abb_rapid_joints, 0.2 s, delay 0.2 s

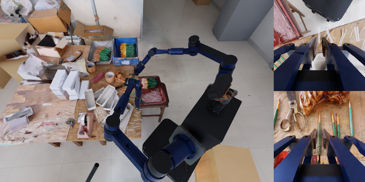R joints -9 66 -34 125 47 -39, 716 -179 36, 34 41 -85, 77 -64 0, 13. L joints -4 77 -63 79 -77 -90, 417 76 33, 0 0 -100, -44 90 0, 13. Camera 23 523 1077, 41 -44 -80, -74 -67 -1
T_ROB_R: MoveAbsJ [-9.3,66.0,-34.0,125.1,47.2,-39.3], vmax, fine, tool0;
T_ROB_R: g_MoveTo 12.8;
T_ROB_L: MoveAbsJ [-4.5,76.9,-62.8,78.9,-77.2,-89.6], vmax, fine, tool0;
T_ROB_L: g_MoveTo 13.3;

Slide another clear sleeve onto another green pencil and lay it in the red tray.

T_ROB_R: MoveAbsJ [-9.5,66.8,-33.1,125.2,47.0,-39.5], vmax, fine, tool0;
T_ROB_R: g_MoveTo 14.0;
T_ROB_L: MoveAbsJ [-4.0,77.2,-62.7,79.3,-76.9,-89.5], vmax, fine, tool0;
T_ROB_L: g_MoveTo 14.7;
